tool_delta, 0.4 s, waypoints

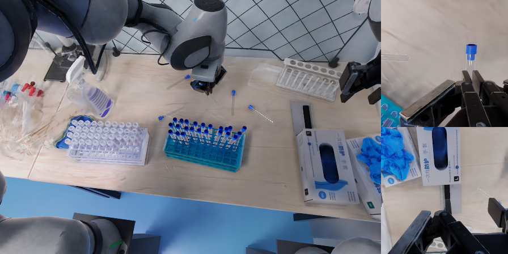R 342 420 261, 0 100 0, -99 0 11, 54. L 28 660 459, 1 100 2, 86 -2 52, 10. Camera 718, -5 90 43, 100 6 0

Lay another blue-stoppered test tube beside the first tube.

R500500500500500500499 L463550515502498574490
